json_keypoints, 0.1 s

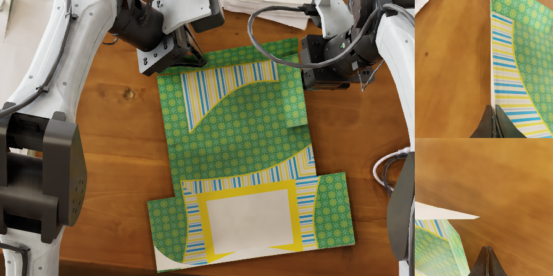R 417 -105 42, -14 44 -89, 16 -88 -45, 0. L 436 50 66, -15 -68 -72, -90 -20 38, 2. Camera 153 21 951, 19 1 -98, 5 -100 0
{"right": {"points": [433.3, -157.0, 148.4, 415.4, -95.9, 46.2, 418.6, -113.5, 37.1]}, "left": {"points": [453.7, 132.0, 151.3, 426.1, 47.7, 69.7, 446.3, 52.3, 61.3]}}

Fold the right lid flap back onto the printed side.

{"right": {"points": [428.6, -141.1, 183.2, 415.4, -86.4, 76.8, 419.0, -104.4, 68.9]}, "left": {"points": [453.8, 129.6, 152.6, 427.4, 45.7, 70.3, 445.5, 49.7, 62.8]}}
